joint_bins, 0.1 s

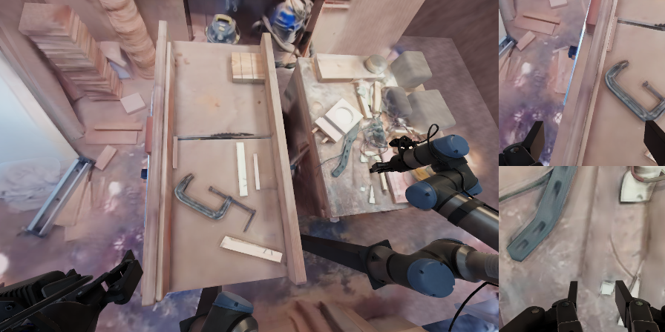R joints -86 -87 -131 -51 90 20, 394 -495 93, 0 0 -100, -28 -96 0, 36. L joints -44 -54 -111 -84 71 40, 371 462 427, 47 2 -88, 3 -100 -1, 88. Camera 386 237 839, 23 -21 -95, -28 -95 14

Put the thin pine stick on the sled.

115 123 128 133 128 116 103 128 128 128 128 128 128 255
